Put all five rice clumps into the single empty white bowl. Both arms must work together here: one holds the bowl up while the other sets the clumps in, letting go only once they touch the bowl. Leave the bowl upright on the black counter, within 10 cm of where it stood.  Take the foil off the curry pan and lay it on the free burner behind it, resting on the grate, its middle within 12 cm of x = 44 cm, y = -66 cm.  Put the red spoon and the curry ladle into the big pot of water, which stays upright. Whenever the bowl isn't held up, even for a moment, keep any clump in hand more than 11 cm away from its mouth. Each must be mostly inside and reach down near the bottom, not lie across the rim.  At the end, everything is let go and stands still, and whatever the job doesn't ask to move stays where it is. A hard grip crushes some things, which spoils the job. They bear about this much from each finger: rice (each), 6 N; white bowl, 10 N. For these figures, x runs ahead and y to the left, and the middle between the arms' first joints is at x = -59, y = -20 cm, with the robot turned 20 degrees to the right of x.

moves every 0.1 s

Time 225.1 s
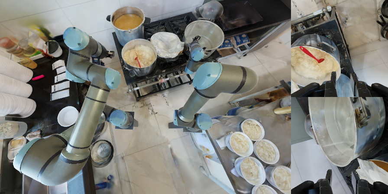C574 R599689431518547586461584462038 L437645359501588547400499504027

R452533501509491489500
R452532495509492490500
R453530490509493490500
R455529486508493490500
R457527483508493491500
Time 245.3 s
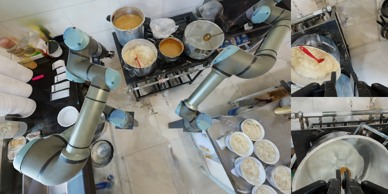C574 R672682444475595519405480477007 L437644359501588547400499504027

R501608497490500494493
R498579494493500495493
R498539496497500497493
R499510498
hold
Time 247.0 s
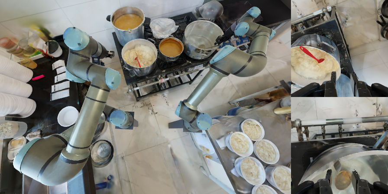C574 R673712443482598509403484479038 L437644359501588547400499504027

hold
R503486499
R508460497
R510449495
R508463496
R502487498
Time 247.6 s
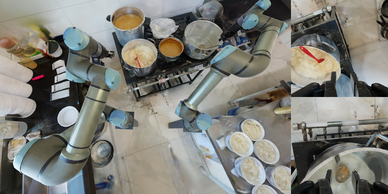C574 R675699442482598509403484479038 L437644359501588547400499504027

R501498500
R501498500
R501498500
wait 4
R494499502
R475499510
R446499521500501500500
R415500531500502499500
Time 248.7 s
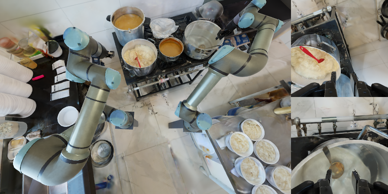C574 R664698447482598510403484480038 L437644359501588547400499504027

R389500535501502499500
R366499534501502500500
R346499528502503501500
R395499515
R387499507502502501500
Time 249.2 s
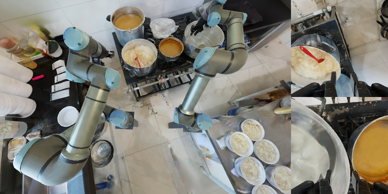C574 R609697459482598513403485483038 L437644359501588547400499504027

R369498500501502501500
R380499499
R381498489501502502500
R371498477502502503500
R382498478501502503500
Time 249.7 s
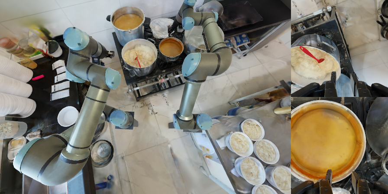C574 R552696455480597515403482486038 L437644359501588547400499504027

R390498470501502503500
R387498462500502503500
R398499464501501503500
R412498462500501503500
R417499458500502503500
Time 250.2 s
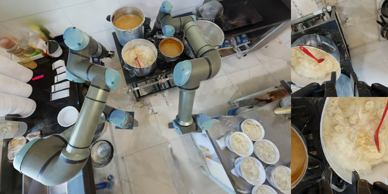C574 R509695441476596517403478488038 L437644359501588547400499504027

R397498445500502504500
R426498456500502503500
R455499471
R480500487
R495501496
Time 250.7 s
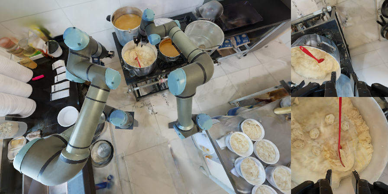C574 R483693426473595517404474490038 L437644359501588547400499504027

hold
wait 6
R497512497
R490539488
R484571474
R483591462499501500500
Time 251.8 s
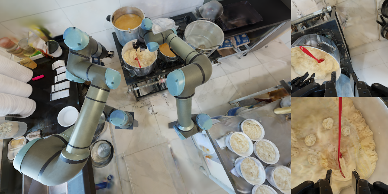C574 R480709421473595517404474490038 L437644359501588547400499504027

R487587458
R492562467
R496531482
R499509495
R500502499
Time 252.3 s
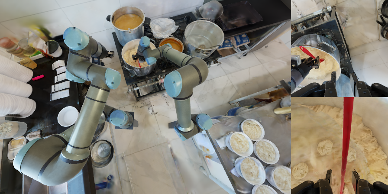C574 R477728411473595517404474491038 L437644359501588547400499504027

R500502500
R500502500
hold
hold
hold
R500500500500501500462
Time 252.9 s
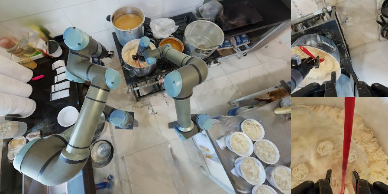C574 R477729410473595517404474491038 L437644359501588547400499504027

R500501500500501500462
R500500500500500500463
R500500500501500500479
R500500500500500500494
R500500500500500500494
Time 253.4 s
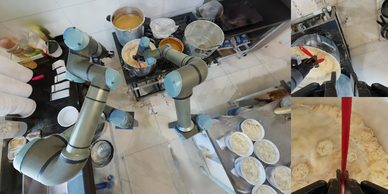C574 R477729411473595518404474491006 L437644359501588547400499504027

R500500499500500500494
hold
hold
hold
hold
R502493498500500497494
